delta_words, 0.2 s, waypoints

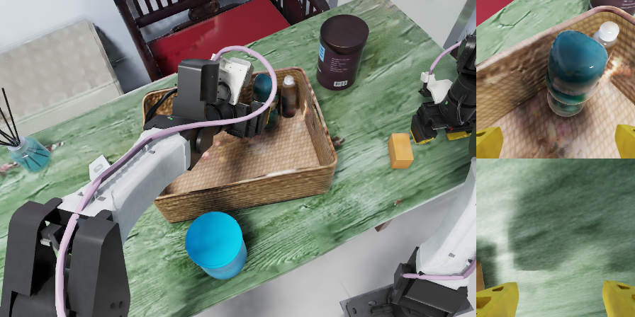R 352 682 405, -1 100 -3, 100 2 10, 57. L -57 563 435, 36 63 68, 89 -4 -45, 78. Camera 710, -10 87 48, 99 11 0

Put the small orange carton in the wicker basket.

R left 61 up 42 near 17 tipaway 2 cw 10 open 1 L down 1 away 1 tipaway 0 open 1
